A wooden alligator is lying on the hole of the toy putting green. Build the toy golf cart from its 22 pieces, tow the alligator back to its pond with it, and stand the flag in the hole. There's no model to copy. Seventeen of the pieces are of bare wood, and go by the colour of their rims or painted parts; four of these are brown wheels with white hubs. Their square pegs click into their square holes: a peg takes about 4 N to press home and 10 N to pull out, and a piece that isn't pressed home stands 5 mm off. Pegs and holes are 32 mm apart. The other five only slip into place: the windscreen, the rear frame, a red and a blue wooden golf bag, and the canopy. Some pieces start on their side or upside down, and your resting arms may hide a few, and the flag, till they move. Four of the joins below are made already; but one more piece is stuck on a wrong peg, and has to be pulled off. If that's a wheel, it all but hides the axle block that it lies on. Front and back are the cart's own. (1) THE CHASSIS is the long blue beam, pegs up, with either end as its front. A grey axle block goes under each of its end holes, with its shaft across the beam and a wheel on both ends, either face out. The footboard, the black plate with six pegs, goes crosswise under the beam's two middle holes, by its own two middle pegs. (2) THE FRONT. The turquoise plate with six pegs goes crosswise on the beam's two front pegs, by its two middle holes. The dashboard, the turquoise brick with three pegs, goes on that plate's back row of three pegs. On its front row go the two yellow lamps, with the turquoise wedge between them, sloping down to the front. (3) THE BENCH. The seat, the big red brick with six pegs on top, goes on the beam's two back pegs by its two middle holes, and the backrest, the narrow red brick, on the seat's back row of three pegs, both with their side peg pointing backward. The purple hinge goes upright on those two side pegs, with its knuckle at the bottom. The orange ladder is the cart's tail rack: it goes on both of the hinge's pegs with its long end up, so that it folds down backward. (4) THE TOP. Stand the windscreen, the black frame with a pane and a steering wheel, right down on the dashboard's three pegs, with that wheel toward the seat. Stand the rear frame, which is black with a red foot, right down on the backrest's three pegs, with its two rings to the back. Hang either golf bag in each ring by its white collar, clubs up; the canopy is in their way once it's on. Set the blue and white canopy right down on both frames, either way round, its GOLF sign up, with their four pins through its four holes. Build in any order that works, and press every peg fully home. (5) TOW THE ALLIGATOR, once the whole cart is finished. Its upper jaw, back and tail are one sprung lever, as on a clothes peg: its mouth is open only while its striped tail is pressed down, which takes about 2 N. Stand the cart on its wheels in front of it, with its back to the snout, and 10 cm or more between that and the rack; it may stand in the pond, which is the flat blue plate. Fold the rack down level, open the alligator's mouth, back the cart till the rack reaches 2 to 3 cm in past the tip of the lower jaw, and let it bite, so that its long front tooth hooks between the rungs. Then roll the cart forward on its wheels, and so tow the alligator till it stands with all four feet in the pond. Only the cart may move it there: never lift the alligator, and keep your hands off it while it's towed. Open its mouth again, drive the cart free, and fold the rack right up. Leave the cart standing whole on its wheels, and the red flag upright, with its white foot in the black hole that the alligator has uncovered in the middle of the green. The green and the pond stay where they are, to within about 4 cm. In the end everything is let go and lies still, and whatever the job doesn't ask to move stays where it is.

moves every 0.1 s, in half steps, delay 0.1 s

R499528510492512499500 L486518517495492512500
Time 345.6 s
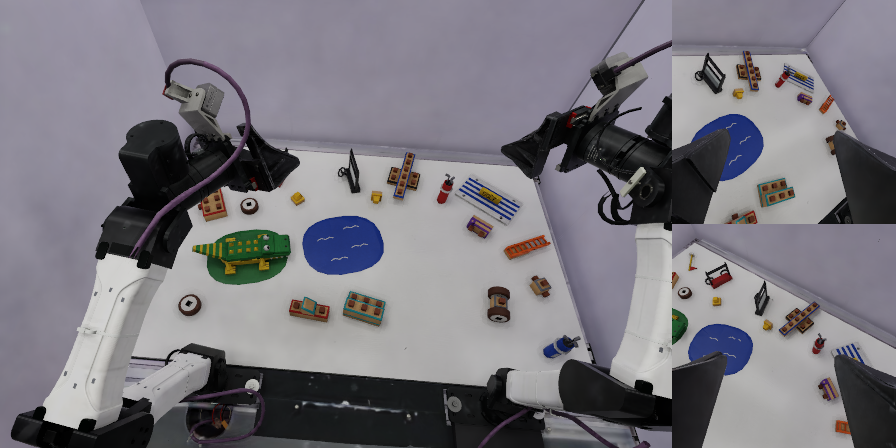C556 R581602370454526585588500547090 L476612363564512576571452449091

R498558518486524499500 L473536531492484523500
R499580526480536498500 L459550546486476535500
R499576528482544496500 L450550551488472541500
R509560531487550493500 L444544551489470543500
R515556534489552493500 L443544548491470543500
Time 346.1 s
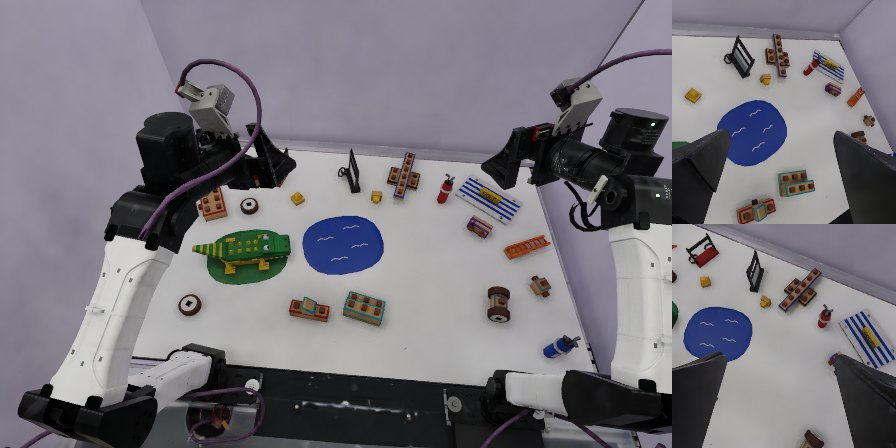C556 R578621373467543584594506534090 L470622371551530581584460462091

R517556534491554493500 L441544548491470545500
R518560536489554493500 L441544548491470545500
R517536530496542496500 L454524533496478534500
R517532534496540496500 L461518530497480532500
R515532532498536496500 L467510527499482528500
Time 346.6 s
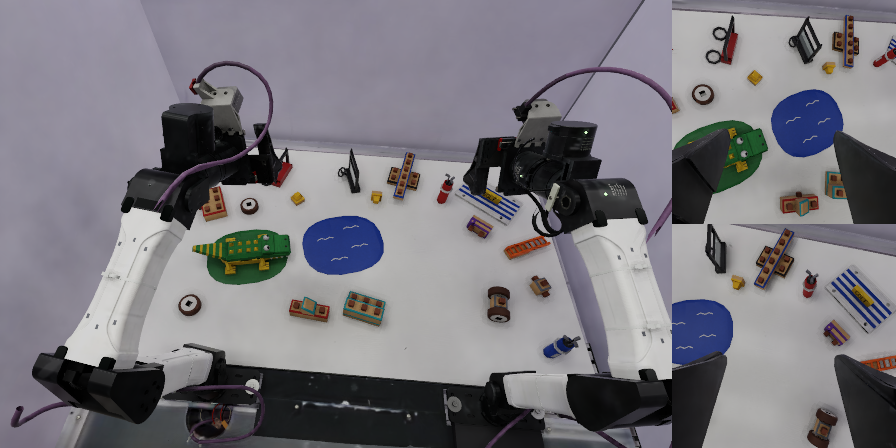C556 R579634376490554584599503510090 L461632379529547583595478479091

R507534531496532498500 L469508529499484526500
R505528527498526498500 L475504524500488522500
R508510523502520498500 L476502520500488518500
R506496517506514499500 L480496516502490516500
R503488512508508501500 L482492516503490514500
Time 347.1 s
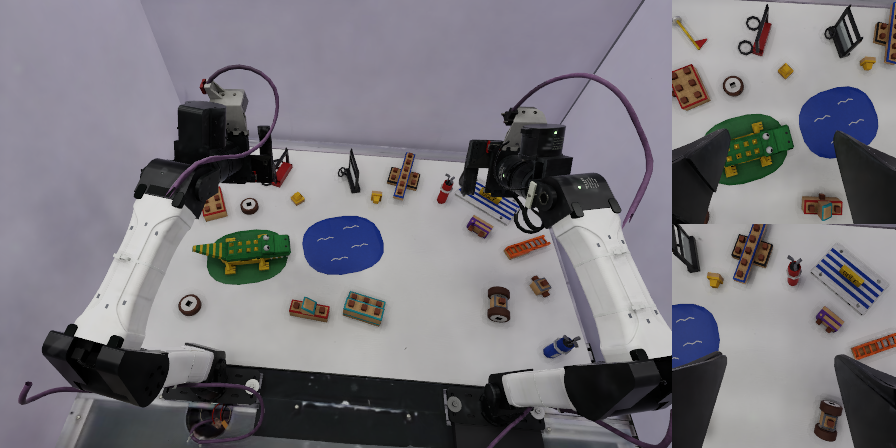C556 R580640379502559581600501497090 L457637383515553583599490488091

R501488512508506501500 L486492517503492514500
R499488512508504501500 L488492517503494512500
R499488512508504501500 L488492515503494512500
R499490512506502501500 L489492513503494512500
R497494508 L491490513503494510500
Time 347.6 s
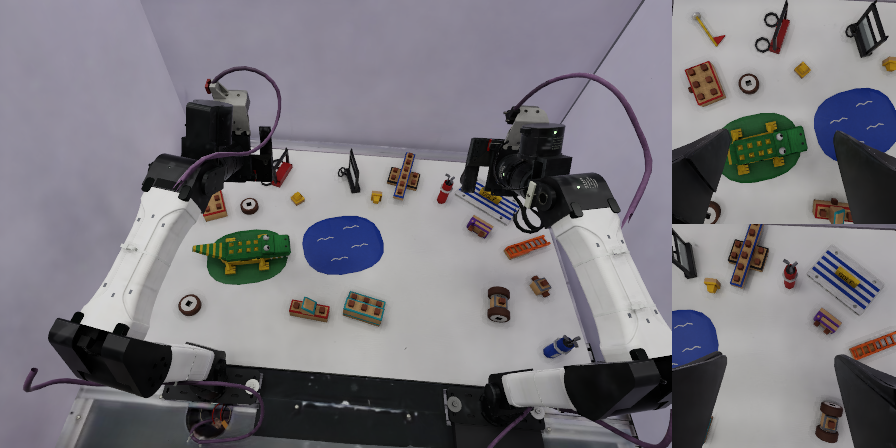C556 R580639379503557582600501495090 L455639385508556582600496492091

R499496506 L495486510503496508500
L497482508506498505500
L498478504506500503500
L500478504506500503500
L500478504506500503500
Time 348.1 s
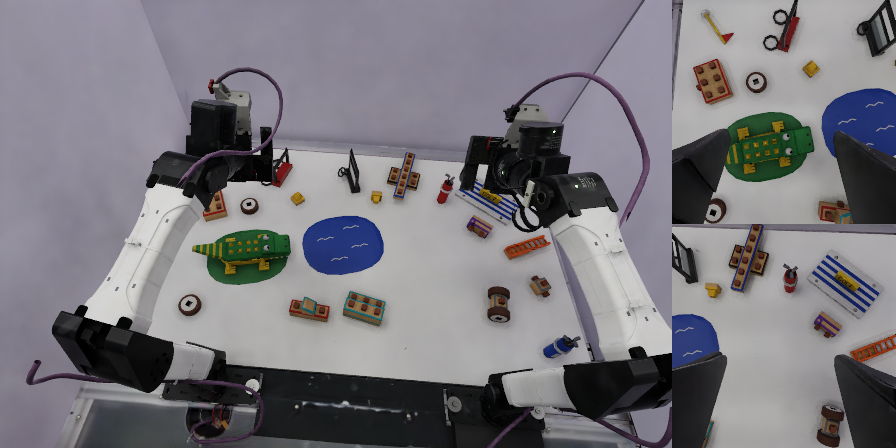C556 R580639380504556583600501495090 L454641386505557582600500494091

L500478504506500501500
L502480504
L502490502
L502496502
hold
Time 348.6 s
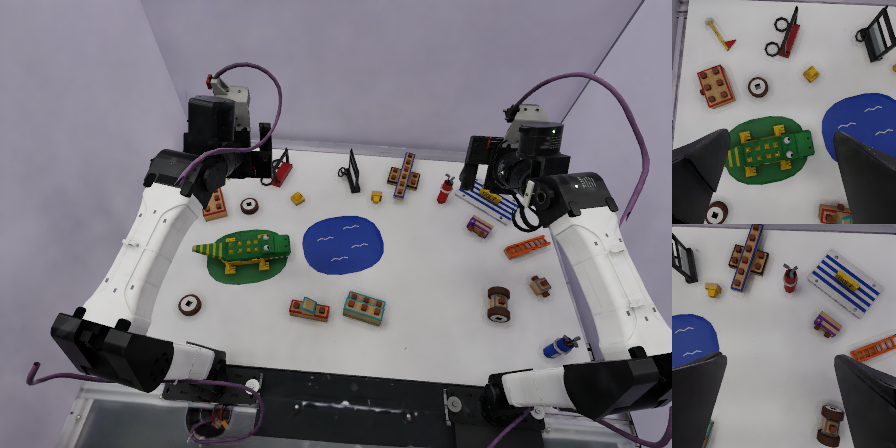C556 R580639380504556583600501495090 L454638387504555583600500495091

hold
R497494470496500500500 L499496472494500501500
R496488439490500501500 L496492441488500501500
R495486413484500500500 L495488415484500500500
R497478391482502502500 L491484396482500500500
R500476381480502502500 L488482388480498500500
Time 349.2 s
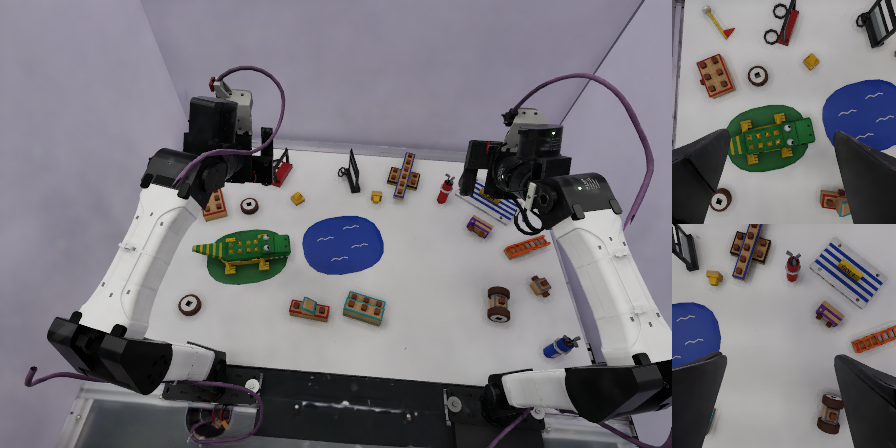C556 R578638373502560580600502496090 L454637379505560580600502492091

R502484382476502501500 L486484388478496498500
R502494382474504499500 L486492388476494498500
R502500382470504499500 L484500386472494499500
R504504384472504499500 L485504390472494499500
R508504406476504498500 L485504414478494500500
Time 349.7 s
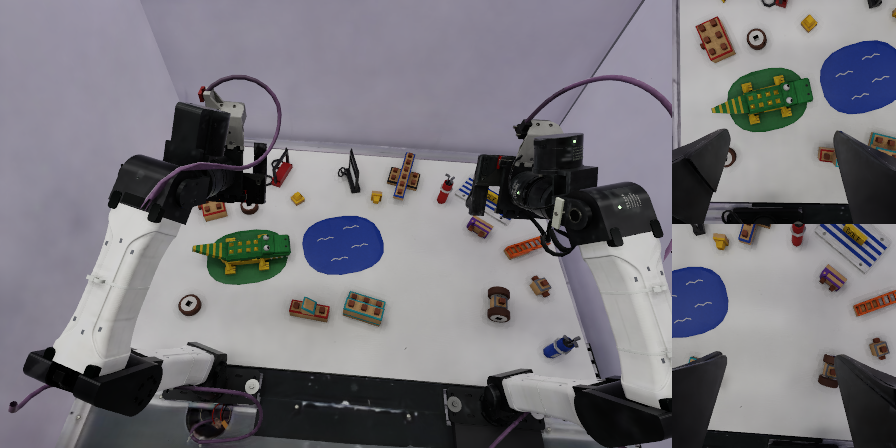C556 R576633356501568573600503496090 L454632361506568573600502490091

R511506417480504498500 L486508424480492498500
R510506427482504498500 L485508434482492498500
R509504433482504498500 L488504438484492498500
R508500439486504499500 L488500444488494499500
R508500445488504499500 L489500451490494499500
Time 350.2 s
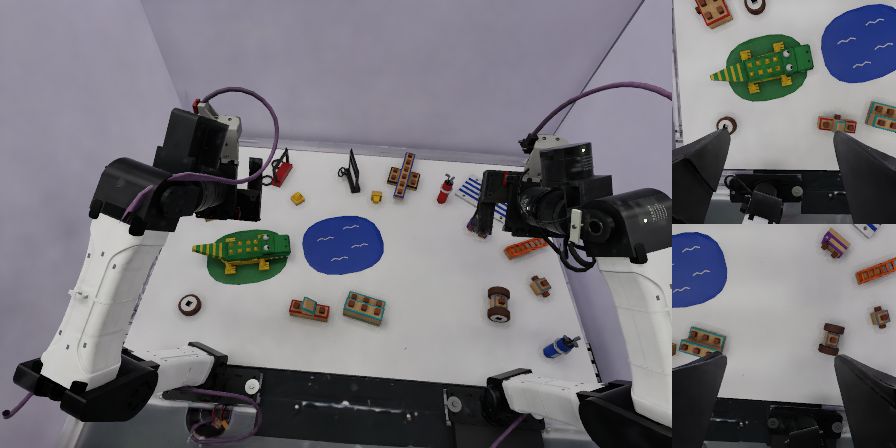C556 R576632346501574567600503496090 L453631351505574567600502491091

R509504451488504497500 L488502457490492499500
R509504455490504497500 L490502461492492497500
R509500457490504497500 L490502465492492497500
R510500459492504497500 L489502467492494497500
R510498459492504497500 L491502469494494497500
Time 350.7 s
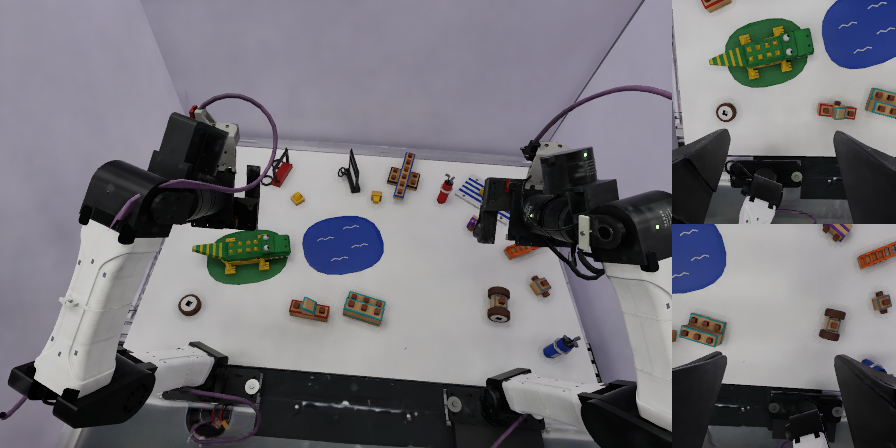C556 R576632341501577564600503495090 L452631346504577564600502491091

R511502467492504497500 L493502475496494498500
R511504473494502497500 L494504479496494498500
R510504477 L492502483496494498500
R510504481 L491502487496494498500
R510504481 L493502487498494498500
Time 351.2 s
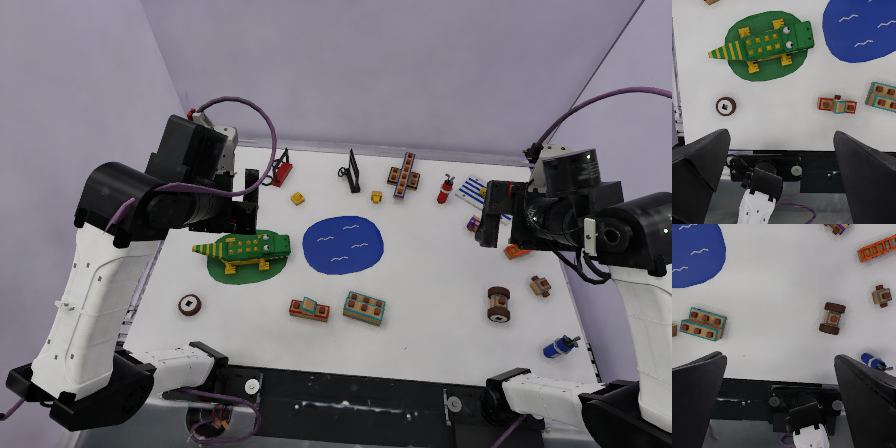C556 R576631339501577563600502495090 L452631345504577563600501491091

R510504481 L493504489498494498500
R510504483 L495504489
R507504489 L495504493
R505504494 L496506496
R502504500 L498506500
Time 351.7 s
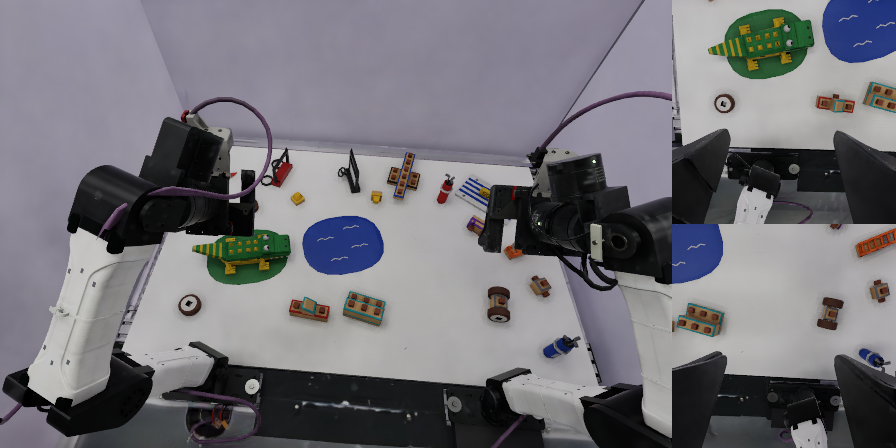C556 R577631336502578562600502495090 L451630343504577564600500494091

R500504502 L500506502
R500504502 L500506502
R500504504 L500506502
R498504504 L500504502
R498504504
